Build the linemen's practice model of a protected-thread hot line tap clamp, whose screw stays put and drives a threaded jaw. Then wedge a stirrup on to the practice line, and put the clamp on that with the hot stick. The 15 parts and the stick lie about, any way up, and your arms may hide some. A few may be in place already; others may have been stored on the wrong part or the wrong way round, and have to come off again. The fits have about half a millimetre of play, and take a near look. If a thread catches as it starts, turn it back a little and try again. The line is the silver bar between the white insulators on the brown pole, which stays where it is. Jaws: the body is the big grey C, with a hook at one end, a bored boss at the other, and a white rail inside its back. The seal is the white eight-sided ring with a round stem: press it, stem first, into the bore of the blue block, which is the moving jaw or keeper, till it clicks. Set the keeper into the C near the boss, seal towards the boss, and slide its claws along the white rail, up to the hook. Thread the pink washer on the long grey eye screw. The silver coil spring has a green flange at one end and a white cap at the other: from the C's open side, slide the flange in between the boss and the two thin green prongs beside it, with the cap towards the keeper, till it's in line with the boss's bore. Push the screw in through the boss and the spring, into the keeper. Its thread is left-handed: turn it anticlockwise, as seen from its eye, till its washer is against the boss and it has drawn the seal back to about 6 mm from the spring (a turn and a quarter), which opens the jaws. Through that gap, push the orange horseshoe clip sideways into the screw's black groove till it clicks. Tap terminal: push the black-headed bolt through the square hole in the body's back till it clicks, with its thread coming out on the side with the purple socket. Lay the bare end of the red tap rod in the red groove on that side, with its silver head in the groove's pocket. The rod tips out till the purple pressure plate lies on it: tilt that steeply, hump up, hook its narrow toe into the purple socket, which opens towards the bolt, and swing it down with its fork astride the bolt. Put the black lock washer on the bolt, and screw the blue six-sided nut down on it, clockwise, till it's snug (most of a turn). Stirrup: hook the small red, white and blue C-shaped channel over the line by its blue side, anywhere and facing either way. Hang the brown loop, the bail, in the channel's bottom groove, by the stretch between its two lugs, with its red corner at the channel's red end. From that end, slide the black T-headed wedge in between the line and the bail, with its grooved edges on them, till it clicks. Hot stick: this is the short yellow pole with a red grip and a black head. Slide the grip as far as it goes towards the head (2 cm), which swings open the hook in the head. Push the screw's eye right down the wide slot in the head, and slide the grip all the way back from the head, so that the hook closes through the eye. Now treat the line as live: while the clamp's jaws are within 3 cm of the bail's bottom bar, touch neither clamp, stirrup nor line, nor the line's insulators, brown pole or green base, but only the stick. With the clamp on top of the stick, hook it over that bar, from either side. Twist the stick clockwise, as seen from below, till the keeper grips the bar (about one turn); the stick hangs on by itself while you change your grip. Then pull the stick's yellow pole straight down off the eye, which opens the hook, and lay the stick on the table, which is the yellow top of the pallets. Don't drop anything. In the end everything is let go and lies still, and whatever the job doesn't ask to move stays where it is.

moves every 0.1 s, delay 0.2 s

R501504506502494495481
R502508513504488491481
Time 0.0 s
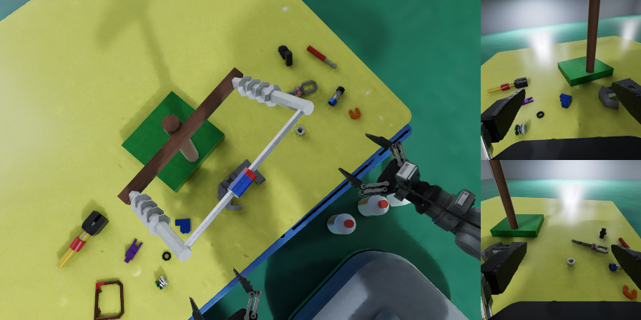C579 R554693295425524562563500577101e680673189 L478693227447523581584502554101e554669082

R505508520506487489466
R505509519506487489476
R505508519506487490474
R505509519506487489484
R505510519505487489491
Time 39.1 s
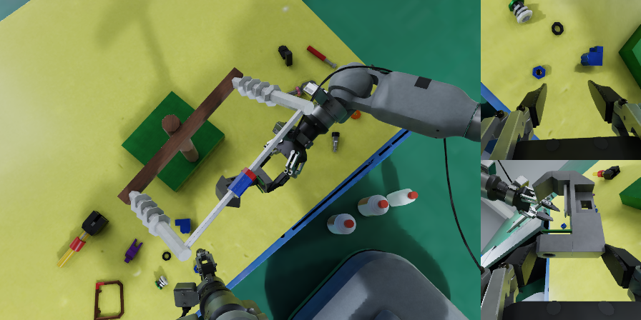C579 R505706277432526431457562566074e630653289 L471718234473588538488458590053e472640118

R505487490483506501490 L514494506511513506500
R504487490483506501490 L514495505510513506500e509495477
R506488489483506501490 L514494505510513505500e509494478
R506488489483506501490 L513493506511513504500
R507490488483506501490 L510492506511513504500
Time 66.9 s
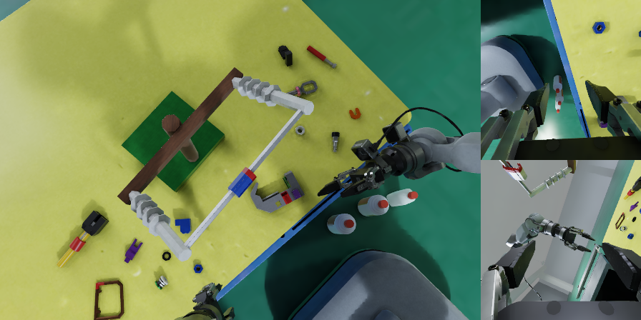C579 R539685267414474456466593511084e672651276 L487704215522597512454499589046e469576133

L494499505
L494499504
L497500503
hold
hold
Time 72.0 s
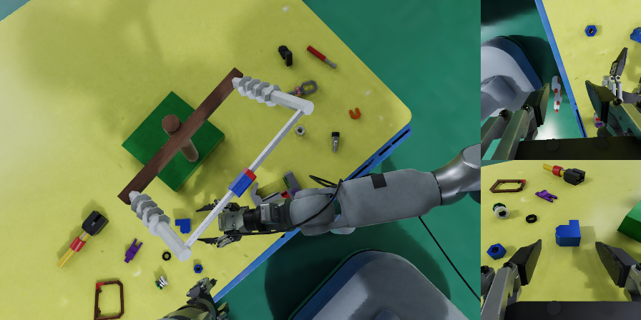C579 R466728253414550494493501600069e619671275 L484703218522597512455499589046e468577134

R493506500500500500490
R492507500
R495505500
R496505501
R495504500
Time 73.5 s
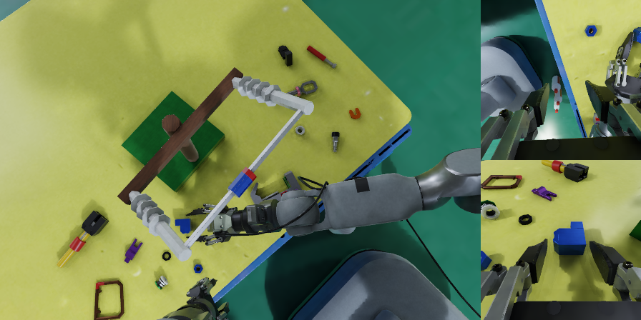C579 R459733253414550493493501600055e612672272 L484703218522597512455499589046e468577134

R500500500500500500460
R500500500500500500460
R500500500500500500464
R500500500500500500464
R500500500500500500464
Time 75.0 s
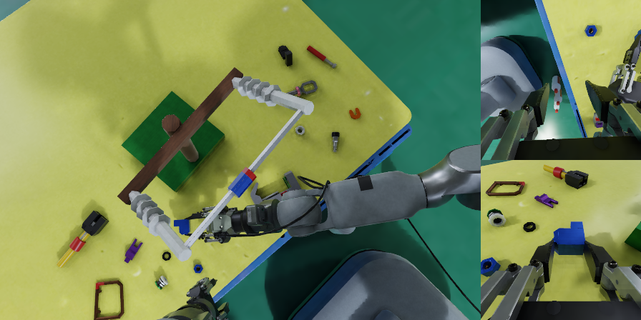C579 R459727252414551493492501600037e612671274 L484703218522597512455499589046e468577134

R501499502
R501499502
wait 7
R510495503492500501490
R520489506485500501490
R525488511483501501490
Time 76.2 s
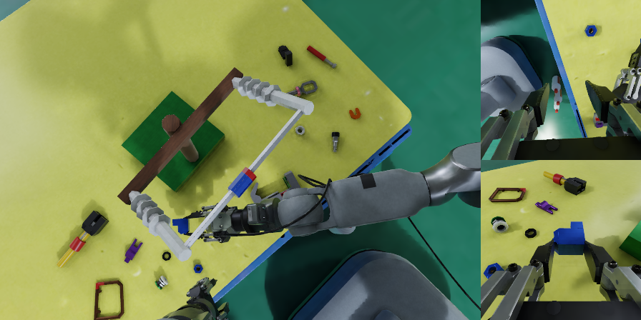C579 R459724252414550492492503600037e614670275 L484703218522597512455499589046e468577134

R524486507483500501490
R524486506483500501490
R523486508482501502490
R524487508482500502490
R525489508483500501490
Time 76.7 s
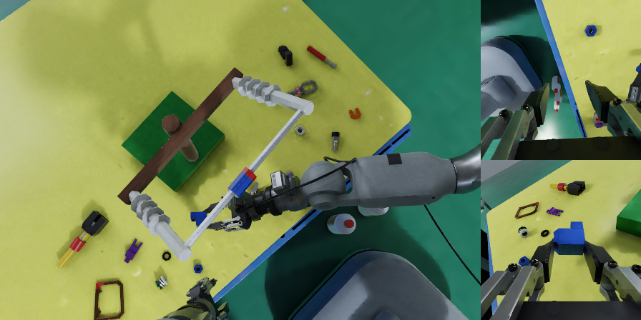C579 R472717256413543477492534594037e628669277 L484703218522597512455499589046e468577134

R524488509483501501490e524502496
R524487507482500501490e522503494
R524488507482500501490
R524488510483501501490
R525490510483501500490
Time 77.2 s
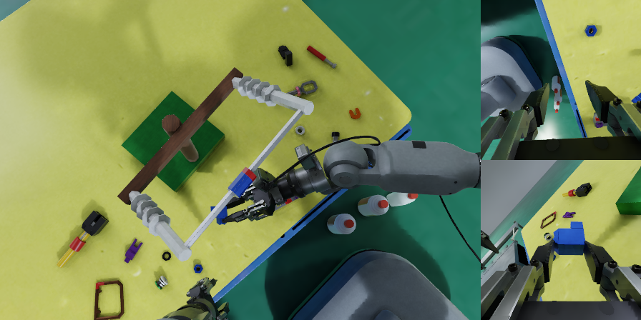C579 R484710259412531464491563577037e640668276 L484703218522597512455499589046e468577134

R525490509483501500490
R524489509482501501490
R525489509482500501490
R523492509484500501490
R519493509487501500490
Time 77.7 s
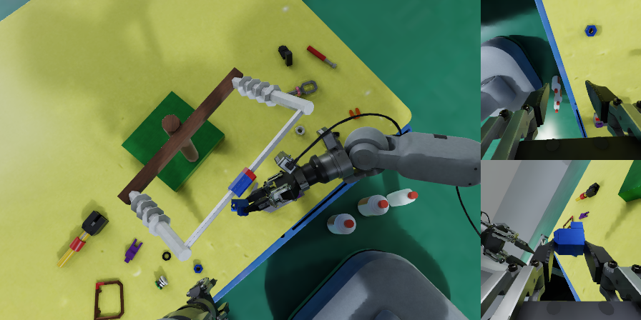C579 R497702263411516457490585552037e649667275 L484703218522597512455499589046e468577134

R515495506490501500490e510491504
R508497503495500501490e505490507
R507499500496499500490
R508497501494500500490
R508498502494500500490
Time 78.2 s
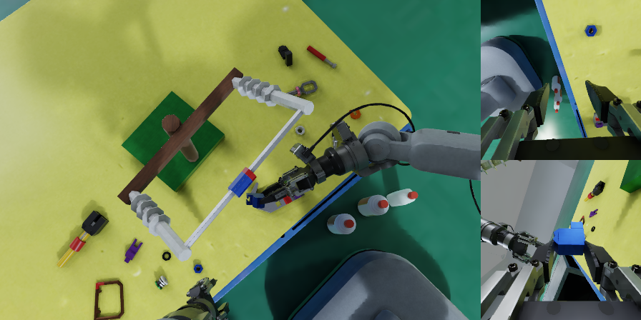C579 R505699266411506455489593535037e655664276 L484703218522597512455499589046e468577134

R507498501495500500490
R506498503496500500490e503490507
R507498503495500500490e502489508
R507499501496500500490
R504500500
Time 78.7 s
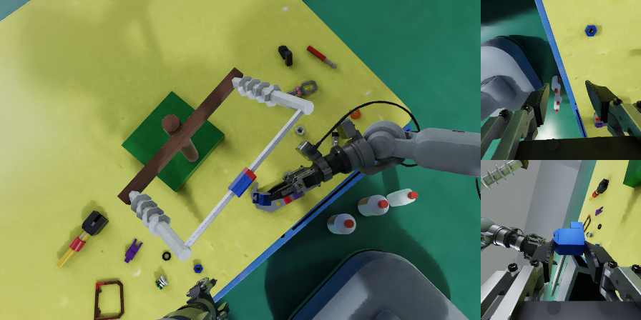C579 R508697268411501455489596526037e656661277 L484703218522597512455499589046e468577134

R502501499
Re499496503
Re499496503
hold
hold
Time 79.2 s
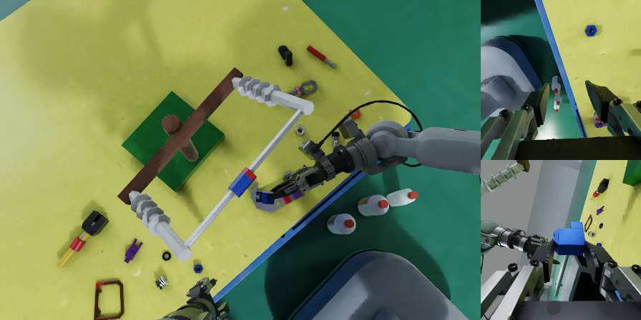C579 R509696268411500455489597523037e657660278 L484703218522597512455499589046e468577134

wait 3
L502499502501492498500
L504499505502485497500
L505499505502483497500
L507499505502483496500
L506499506503483496500
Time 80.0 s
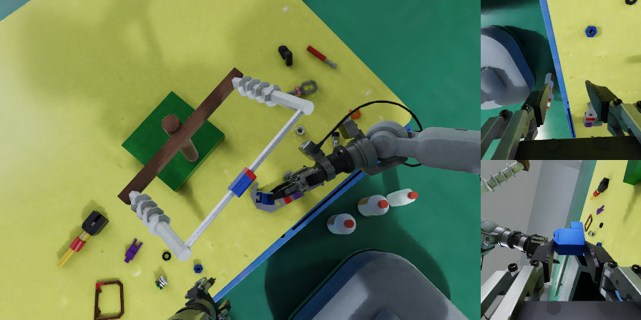C579 R510696268411500455489597523037e657659279 L484702219522596517442499581046e468579131

L506499505503484496500
L507499505502484495500
L507499506502483495500
L506499506502484495500
L507498505502484494500
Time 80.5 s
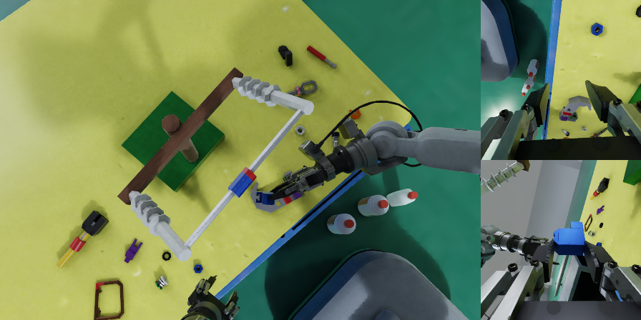C579 R510696268411500455489597523037e657659279 L486702223522593529419501558046e468584124

L506498505503484493500e502502491
L506499505503484493500e502500493
L504501503502484494500
L506500503502484493500
L507499504502485492500
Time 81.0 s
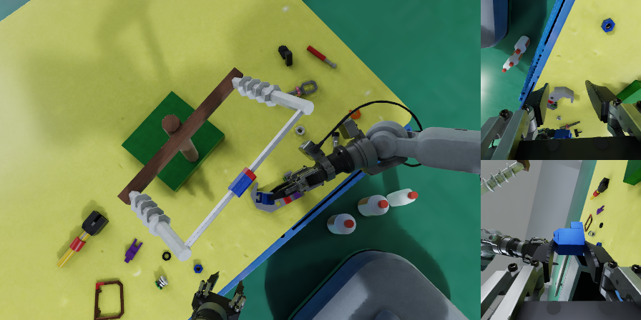C579 R510696268411500455489597523037e657659279 L489701226521589540405509531046e468587119

L506499505502485492500e502501495
L505499505502485492500e502499496
L505500503502485492500
L505499504503485491500
L507500504502486491500
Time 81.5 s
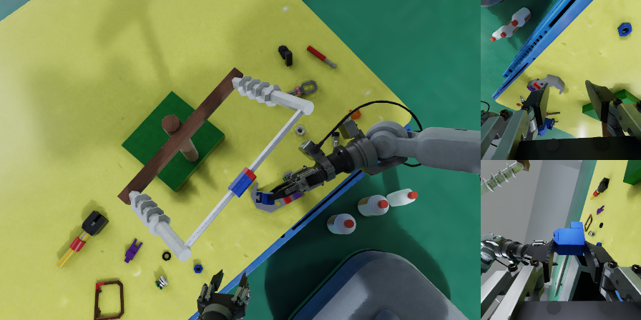C579 R510696268411500455489597523037e657659279 L491700229521584550403522503046e469590115

L506499505502486491500
L506498505503486490500
L505499505503486490500
L506499505503486490500
L506499505503486489500
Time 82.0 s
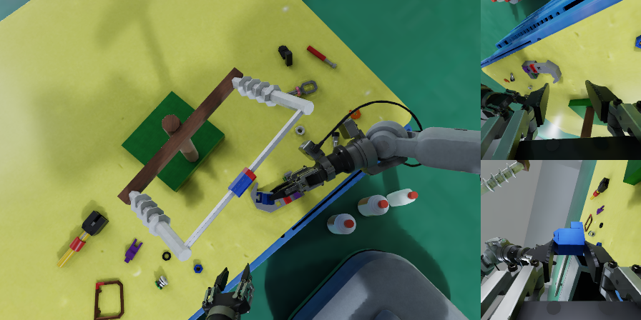C579 R510696268411500455489597523037e657659279 L493700232520578559411539478046e470594110

L506499505503487489500
L505499505503487489500
L506499505503487488500
L506499504502487488500
L506499505503488488500
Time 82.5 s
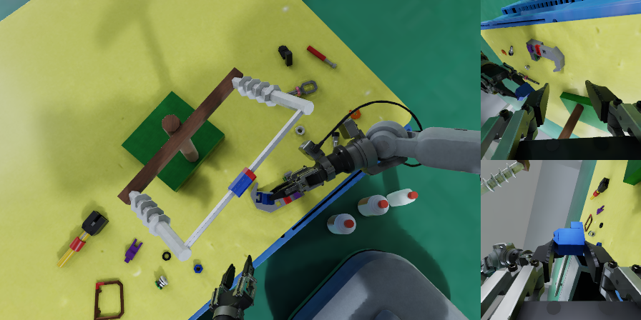C579 R510696268411500455489597523037e657659279 L495699235518571569429557460046e471598107

L506499505503488488500
L506500504503488487500
L506498505504489487500
L505499505503489487500
L505499505503489486500
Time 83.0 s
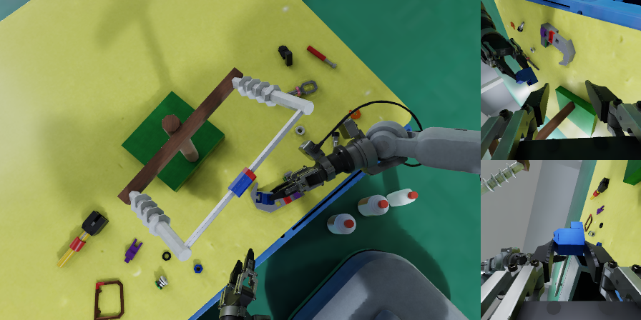C579 R510696268411500455489597523037e657659279 L497698238517563576455574449046e471601106

L506499505503489486500e501510498
L505499505503489487500
L506498505504490486500
L506499505504491485500
L504500505503490486500
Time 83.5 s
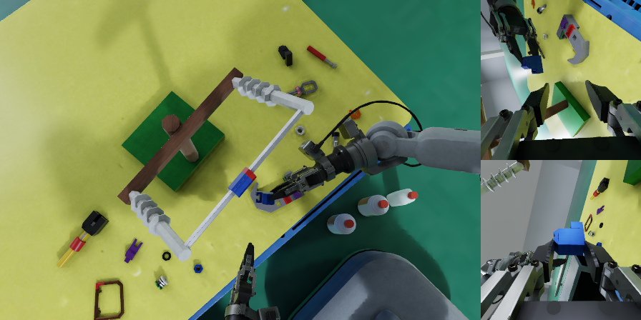C579 R510696268411500455489597523037e657659279 L499698241515554583486584448046e471605106

L503500505503490486500
L506499505504491485500
L505500505504492485500
L505501505504492485500
L505500505504492485500
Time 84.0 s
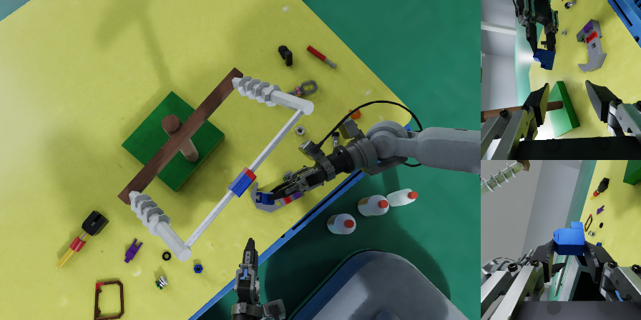C579 R510696268411500455489597523037e657659279 L501697244513544589519587454046e470608108

L506500505504493485500
L504500505504493485500
L504500505504493484500e499513504
L505500505504493484500e499514504
L504500506504494484500
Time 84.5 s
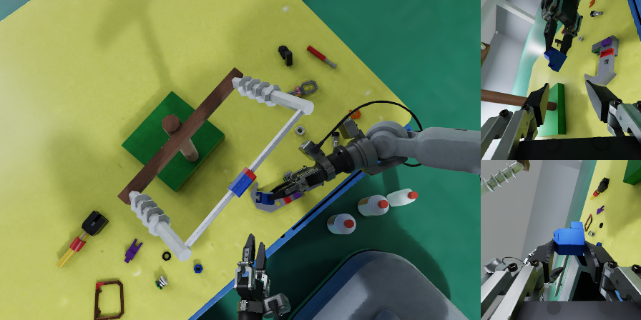C579 R510696268411500455489597523037e657659279 L503696247510534594549580466046e468612112

L505500506504495484500
L503500505504494484500
L504500505504494484500
L504500505505495484500
L504499506505496483500
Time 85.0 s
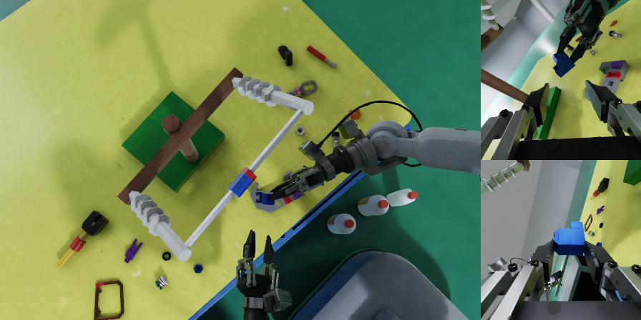C579 R510696268411500455489597523037e657659279 L505696249508524597575563478046e468618116

L503501505504496483500
L503500506505496484500e501517506
L504500506505496484500e502519505
L503500506505496483500
L503499506505497483500
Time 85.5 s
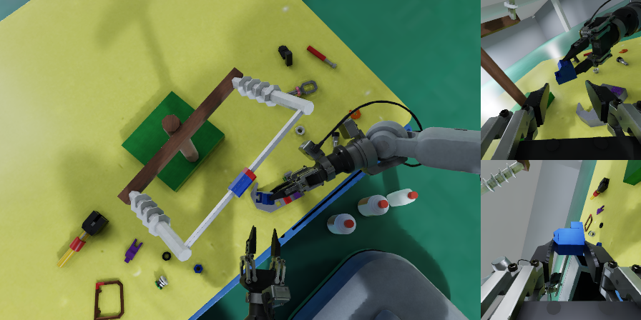C579 R510696268411500455489597523037e657659279 L508695253506513599592538489046e467625121

L502501507503498489500
L501501507502499494500
L500499508502499496500e503511500
L500500507501499496500e504512497
L500500507501499496500
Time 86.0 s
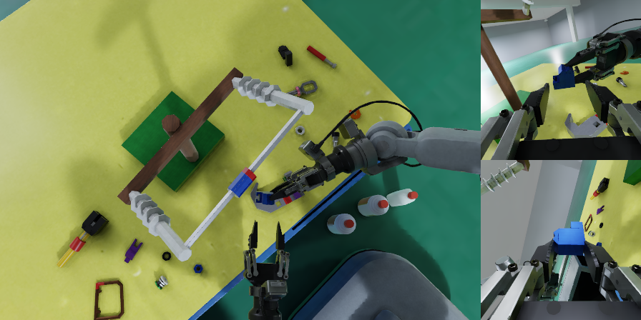C579 R510696268411500455489597523037e657659279 L509695256504505600598518495046e467631125

L501499507502500496500
L501499504
hold
hold
hold
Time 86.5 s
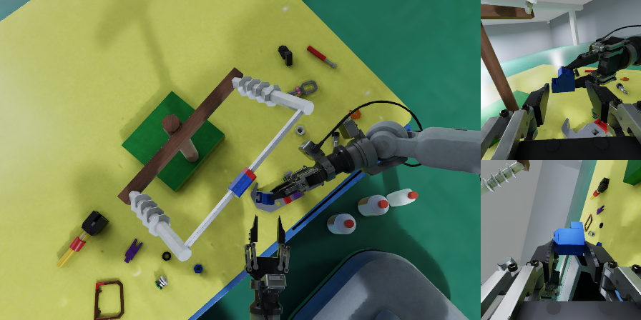C579 R510696268411500455489597523037e657659279 L510695259504503600599513496046e468635126

hold
L500499505
L501499509
L502499511
L500499511e503509501
L499499510e504510498
L499500507
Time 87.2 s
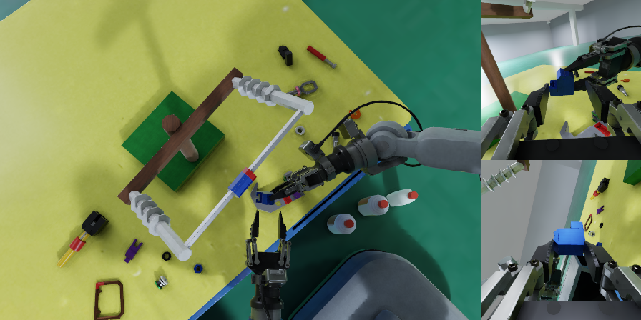C579 R510696268411500455489597523037e657659279 L510695262504503600599512495046e468636128

L500500504
L500500505
L500501506
L500500507e504509498
L499500504e504508496
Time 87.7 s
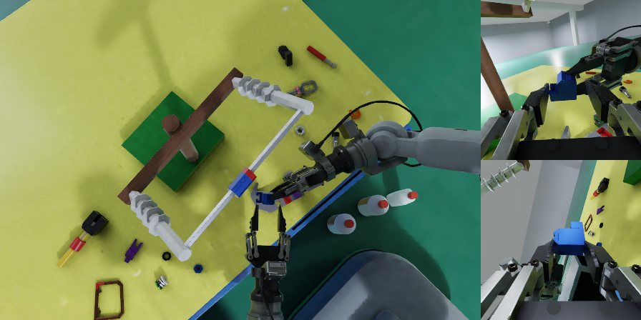C579 R510696268411500455489597523037e657659279 L510695265504503600599512496046e469639128

hold
hold
hold
L500500500500499500460
L500500500500499500460
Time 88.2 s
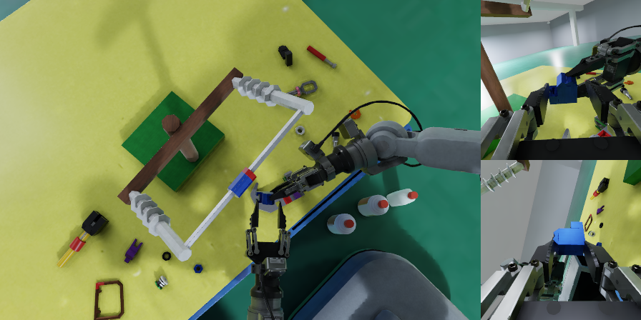C579 R510696268411500455489597523037e657659279 L510695267504503600599512496046e470641127

L501500500500500500467
L500499500500500500476
L500499500500500500476
L500499500500500500476
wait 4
R500500500500500500514
R500500500500500500512
R500500500500500500509
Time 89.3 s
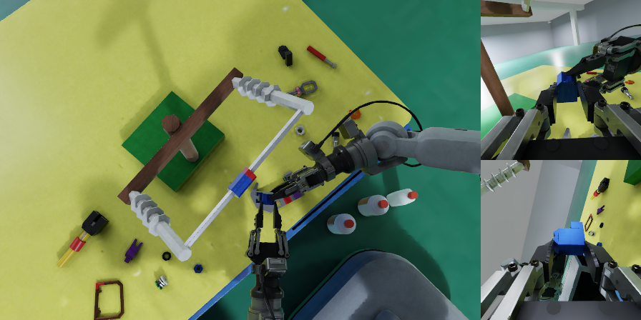C579 R510696268411500455488597523038e657659279 L510695266503503600599513496026e470641127

hold
hold
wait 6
R508500504
R514500507
R516502508
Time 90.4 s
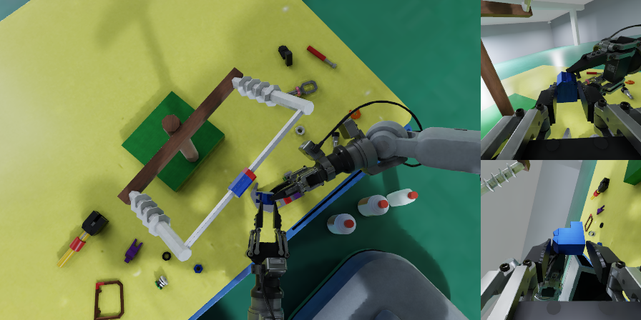C579 R510696268411500455488597523047e657659279 L510695266503503600599513496026e470641127

R509501504
R507501504e502491505
R507500504e502490506
R508501504
R507501503
